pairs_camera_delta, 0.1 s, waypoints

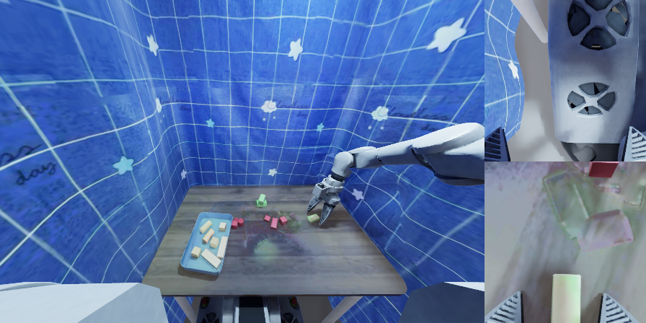R 392 292 728, -20 89 40, -35 -45 82, 75. L -205 798 487, -1 83 55, 100 1 1, 119. Base. Camera 648, -1 -87 -49

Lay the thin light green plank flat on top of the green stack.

R: position x=+0 y=+3 z=+2 rotation rx=+1.0 ry=-0.1 rz=+0.3 grip=+1 | L: position x=+0 y=+0 z=+0 rotation rx=+0.0 ry=-0.1 rz=+0.1 grip=+1 | base forward=+0 left=+0 turn_left=+0.0
